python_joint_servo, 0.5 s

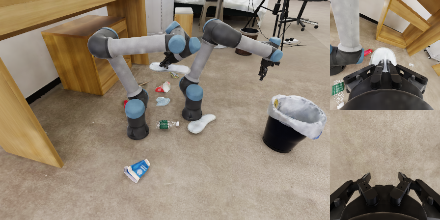R joints -283 -70 90 -108 -90 29, 0 -832 182, 1 3 -100, -75 67 2, 85. L joints -298 -111 105 -38 -62 173, 150 -38 384, 71 34 -61, 66 -63 41, 10. Camera -853 399 885, 71 -32 -63, -41 -91 0
right.servo_j([-4.932, -1.221, 1.571, -1.887, -1.574, 0.513])
right.gripper.move(0.085)
left.servo_j([-5.198, -1.931, 1.826, -0.659, -1.081, 3.022])
left.gripper.move(0.010)

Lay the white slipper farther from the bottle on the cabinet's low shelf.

left.servo_j([-5.139, -1.998, 1.817, -0.562, -0.963, 3.129])
left.gripper.move(0.000)
